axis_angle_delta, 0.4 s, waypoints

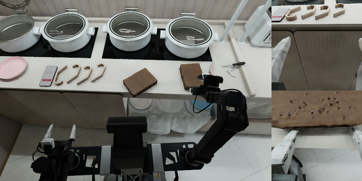R 368 -408 33, 64 -5 -77, -8 -100 0, 84. L 133 329 120, 100 -1 -4, -1 -100 -5, 99. Camera -94 -30 834, 50 0 -86, -3 -100 -2

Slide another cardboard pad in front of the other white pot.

right position: 3.3 0.9 0.5; rotation: -0.03 -0.58 0.81 0.7; gripper: 8.4
